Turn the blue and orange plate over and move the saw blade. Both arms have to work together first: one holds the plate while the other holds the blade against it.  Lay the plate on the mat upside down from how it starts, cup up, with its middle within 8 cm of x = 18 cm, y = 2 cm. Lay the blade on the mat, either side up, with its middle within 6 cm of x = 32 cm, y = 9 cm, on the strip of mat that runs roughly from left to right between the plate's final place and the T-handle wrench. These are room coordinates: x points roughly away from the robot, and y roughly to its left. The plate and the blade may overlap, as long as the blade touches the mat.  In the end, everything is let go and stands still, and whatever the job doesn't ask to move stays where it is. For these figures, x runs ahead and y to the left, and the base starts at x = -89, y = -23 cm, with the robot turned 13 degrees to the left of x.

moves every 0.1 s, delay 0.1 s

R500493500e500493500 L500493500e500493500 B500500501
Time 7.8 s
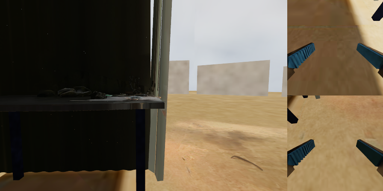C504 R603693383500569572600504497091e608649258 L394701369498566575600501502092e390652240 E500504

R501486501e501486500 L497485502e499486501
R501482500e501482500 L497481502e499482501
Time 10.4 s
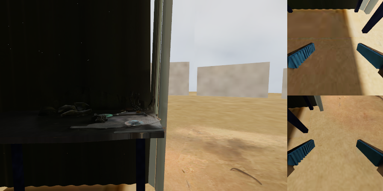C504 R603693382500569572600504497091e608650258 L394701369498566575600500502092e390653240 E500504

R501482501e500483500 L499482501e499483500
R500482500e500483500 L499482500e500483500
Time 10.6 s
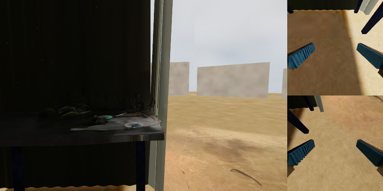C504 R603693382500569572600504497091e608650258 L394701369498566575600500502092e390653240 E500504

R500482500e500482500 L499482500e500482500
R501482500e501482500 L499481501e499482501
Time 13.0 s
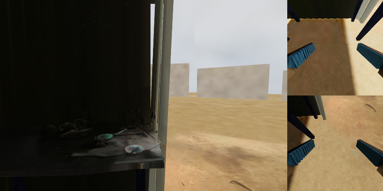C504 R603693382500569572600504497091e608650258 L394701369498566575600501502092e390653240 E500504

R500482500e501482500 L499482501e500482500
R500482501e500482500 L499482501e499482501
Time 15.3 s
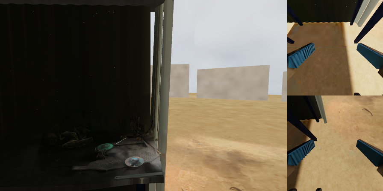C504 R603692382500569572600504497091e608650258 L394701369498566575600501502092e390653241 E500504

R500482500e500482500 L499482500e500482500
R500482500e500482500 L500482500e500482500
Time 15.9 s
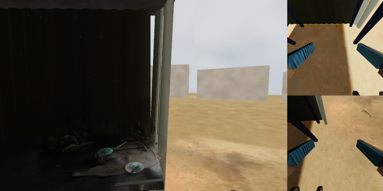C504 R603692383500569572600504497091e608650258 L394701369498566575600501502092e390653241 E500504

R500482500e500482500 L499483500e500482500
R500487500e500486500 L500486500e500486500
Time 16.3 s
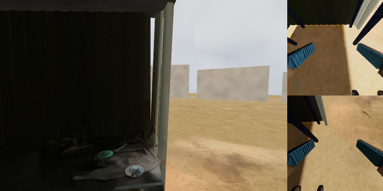C504 R603692382500569572600504497091e608650258 L393700369498566575600501502092e390653241 E500504

Re500497500 Le500497500
Re499497500 Le500497500
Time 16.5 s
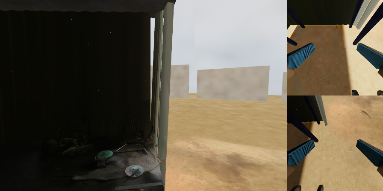C504 R603692382500569572600504497091e608650258 L393700369498566575600501502092e390653241 E500504

Re499497500 Le500497500
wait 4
E571686
E571686
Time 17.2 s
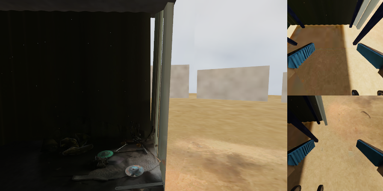C504 R603692382500569572600504497091e608650258 L393700369498566575600501502092e390653241 E500504

E527641
E503571
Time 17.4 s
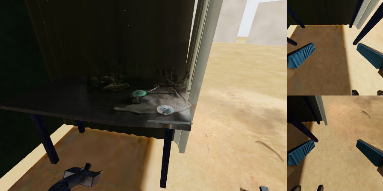C527 R634687347517569570596504473091e610644225 L427694384516566574598501478092e394647260 E514527

E501518
hold
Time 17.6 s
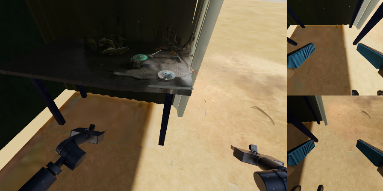C541 R635682344517569570596504473091e610640222 L428690382516566573597501478092e394643258 E514541

hold
R493497500500500502500 L502498499
R486494500500499503500 L504498498499501500500
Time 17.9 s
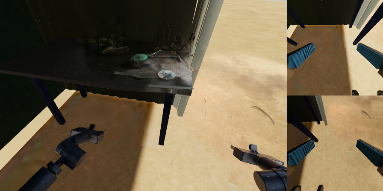C541 R635682344517569570596504472091e610640222 L428690382516566573597501477092e394643258 E514541

R481492500500499505500e511497500 L507496496498503500500
R479491500499500506500e516496500 L510495493498504501500
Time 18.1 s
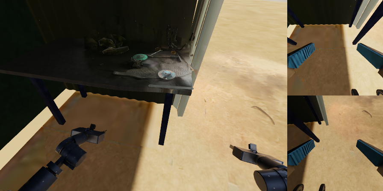C541 R631680344515570570596507473091e610640222 L429690381517567572597501476092e394643258 E514541

R468487500499499507500 L513493491497506501500
R457483500499498510500 L517491489496507501500
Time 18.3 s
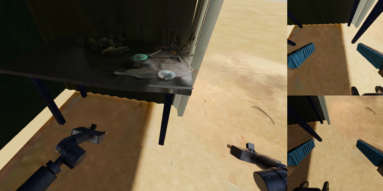C541 R626678343511571569596511473091e612639222 L432688379520568571596501473092e392642259 E514541

R449480500499498512500e496498508 L521489487495508501493
R444477500499498513500e494498510 L524487484494510501493
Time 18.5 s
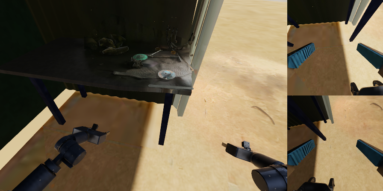C541 R616674343504572569595519474091e610639223 L436686376523571567594501467089e391642261 E514541

R442476500499497514500 L527485482493512501494
R441476500499498515500 L531483480493513502500
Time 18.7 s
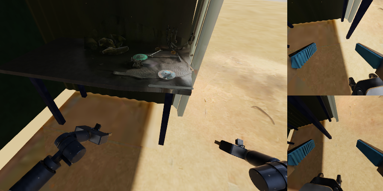C541 R603669343496573568593528475091e608639226 L442684373528574561591499459083e389642265 E514541

R441476500499498514500 L534482478492514502495
R441476500499498514500 L535480477492515502500
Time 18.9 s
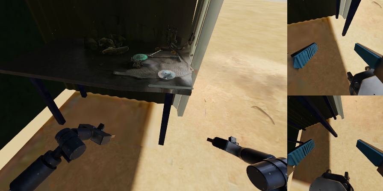C541 R591664343487573567589538476091e604638228 L449680368533578553587498450079e389641270 E514541

R441476500499498514500 L533478476492515503494
R439475499499497515500 L533477474491515503494
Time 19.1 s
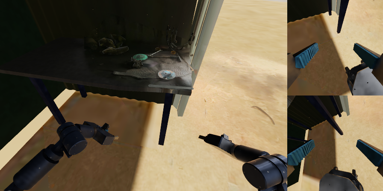C541 R578659343478571567585548477091e598638231 L456676363537582544580496440075e390639277 E514541

R439474499499497515500 L530474472491516505493
R439475500499498514500 L527471471492516506495
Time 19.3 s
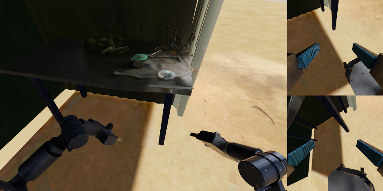C541 R565654343469569565579557478091e592637233 L463671357539586534573494432070e393637284 E514541

R439475500499498514500 L521468470492516508493
R441475499499498515500 L515467469492515510494
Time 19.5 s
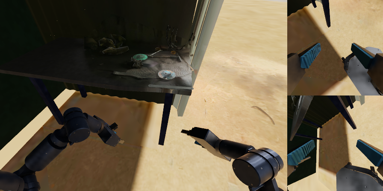C541 R555650343463566565575563479091e588636234 L467667352538588526567493426066e396635290 E514541

R441475500499497515500 L507464470494514511493
R441475500499497514500e490493509 L500464470495514512495
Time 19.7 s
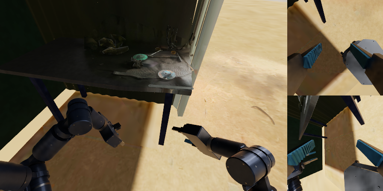C541 R539643342453561563566572479091e581634236 L471658343532594514556493417059e404630300 E514541

R441474499499498514500e494494508 L494466473496512512495
R442476499499498514500 L490467475497511512500
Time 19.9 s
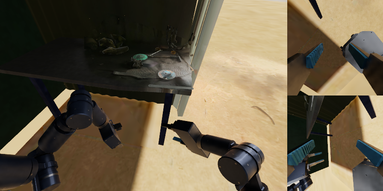C541 R526638342445556562558579480091e577633237 L470651336524597507548495412054e410625306 E514541

R440475500499498514500 L490470477498509511495e512471527
R442475499499498514500e488492507 L492474480499508510500e507471526
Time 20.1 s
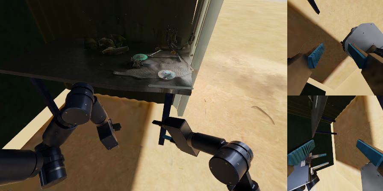C541 R513633342438550561550585480091e574631238 L468644331517599504542496409050e415620311 E514541

R446476499499498513500e496493509 L491478484499508509500
R454480500499498511500 L493481486499507507500
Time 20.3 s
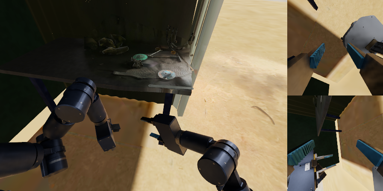C541 R501627342432544559540589479091e571629239 L466639327509600502536498407048e416614316 E514541

R466486500499498508500 L494485489499505506500e495473520
R474488500500499506500 L495488491499504505500e496476517
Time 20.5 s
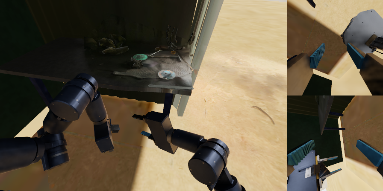C541 R492624342429540558534592479091e569628241 L465635324505600500532499405048e417609320 E514541

R480491500500499505500e509498509 L497492495499503503500
R482492499500499505500e515499512 L498495497
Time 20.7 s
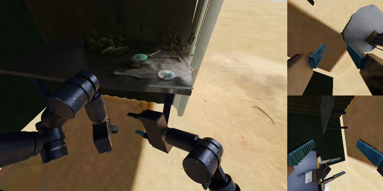C541 R488622342427537557531593480091e567627241 L464633322502600500530499405048e416605323 E514541

R493497501 L499497498e494489507
R498499500 Le494490507
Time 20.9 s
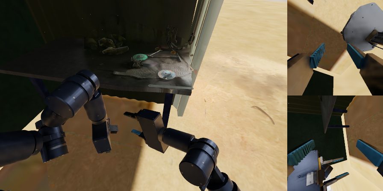C541 R484620342425534557528594480091e570627243 L463632321500600499529499404048e415604324 E514541

hold
hold
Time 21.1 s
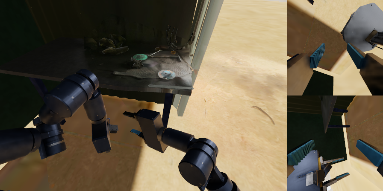C541 R483620342425534557527594480091e570627244 L463632322501600499529499404048e414602325 E514541

B505501498
B510502495
B515503493
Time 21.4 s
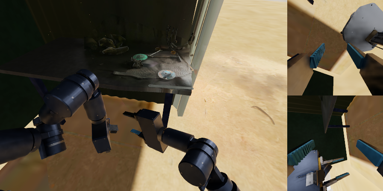C541 R483620342425534557527594480091e570627244 L463632322501600499529499404048e414602325 E514541

B518505492
B519506492
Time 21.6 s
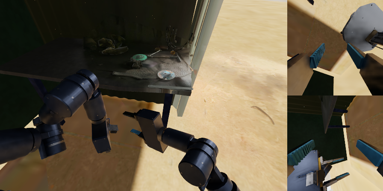C541 R483620342425534557527594480091e570627244 L463632322501600499529499404048e414602325 E514541

B520506491
B520506491
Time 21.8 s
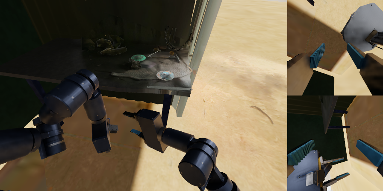C541 R483620342425534557527594480091e570627244 L463632322501600499529499404048e414602325 E514541

B520506491
B520506491
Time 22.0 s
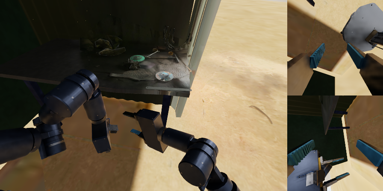C541 R483620342425534557527594480091e570627244 L463632322501600499529499404048e414602325 E514541

B519506491
B519506491
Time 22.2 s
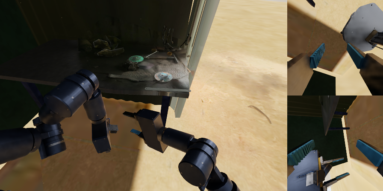C541 R483620342425534557527594480091e570627244 L463632322501600499529499404048e414602325 E514541

B519506490
B519506490
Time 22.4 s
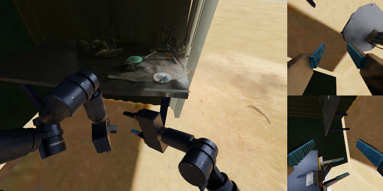C541 R483620342425534557527594480091e570627244 L463632322501600499529499404048e414602325 E514541

B520506491
B520507491
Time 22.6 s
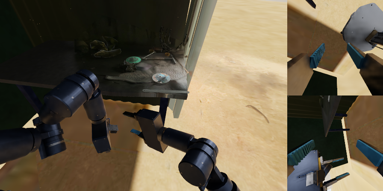C541 R483620342425534557527594480091e570627244 L463632322501600499529499404048e414602325 E514541

B520507491
B520507491
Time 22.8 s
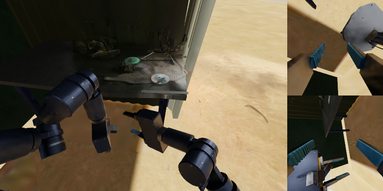C541 R483620342425534557527594480091e570627244 L463632322501600499529499404048e414602325 E514541

B520506491
B519506490
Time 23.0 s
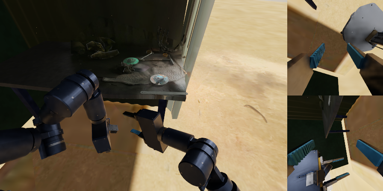C541 R483620342425534557527594480091e570627244 L463632322501600499529499404048e414602325 E514541

B519506490
B519506491
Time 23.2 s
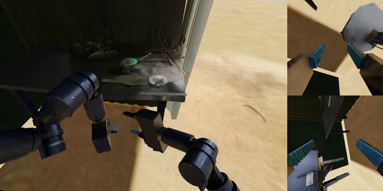C541 R483620342425534557527594480091e570627244 L463632322501600499529499404048e414602325 E514541

B519506491
B520506491
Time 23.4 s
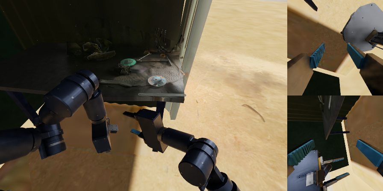C541 R483620342425534557527594480091e570627244 L463632322501600499529499404048e414602325 E514541

B520506491
B520506491
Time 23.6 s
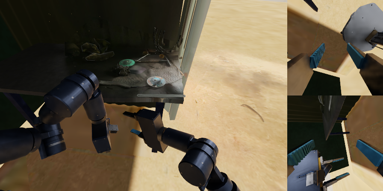C541 R483620342425534557527594480091e570627244 L463632322501600499529499404048e414602325 E514541

B520506491
B519507490
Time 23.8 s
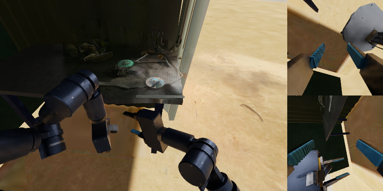C541 R483620342425534557527594480091e570627244 L463632322501600499529499404048e414602325 E514541

B519507490
B519507490
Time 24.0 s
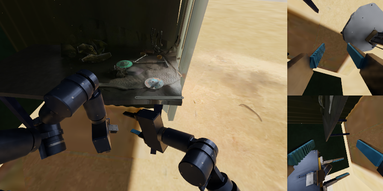C541 R483620342425534557527594480091e570627244 L463632322501600499529499404048e414602325 E514541

B519506491
B520506491
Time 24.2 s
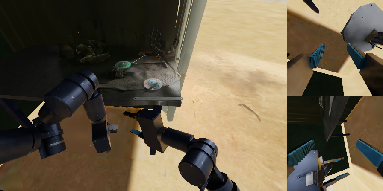C541 R483620342425534557527594480091e570627244 L463632322501600499529499404048e414602325 E514541

B520506491
B520506491
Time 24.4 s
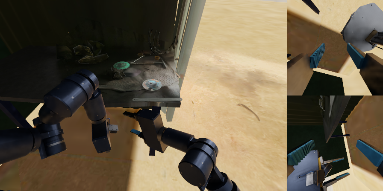C541 R483620342425534557527594480091e570627244 L463632322501600499529499404048e414602325 E514541

B520506491
B519506491
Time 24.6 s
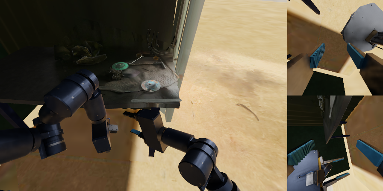C541 R483620342425534557527594480091e570627244 L463632322501600499529499404048e414602325 E514541

B519506491
B519507491
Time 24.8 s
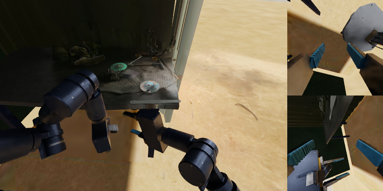C541 R483620342425534557527594480091e570627244 L463632322501600499529499404048e414602325 E514541

B519507491
B520507490
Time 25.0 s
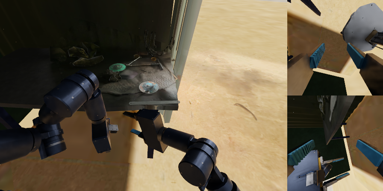C541 R483620342425534557527594480091e570627244 L463632322501600499529499404048e414602325 E514541

B520506490
B520506490
